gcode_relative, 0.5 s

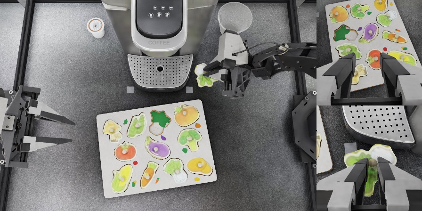R 141 -122 73, 12 68 -72, 99 -11 6, 9. L -45 192 219, -4 -87 -49, -100 6 -1, 28. Camera -138 -1 792, 25 1 -97, 0 -100 -1

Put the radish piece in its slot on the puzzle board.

T1 G91 G1 X0.3 Y-28.8 Z-31.4 A9.1 B-0.1 C15.1 S0.0
T2 G91 G1 X15.2 Y24.8 Z23.1 A-1.8 B0.3 C-2.5 S28.2
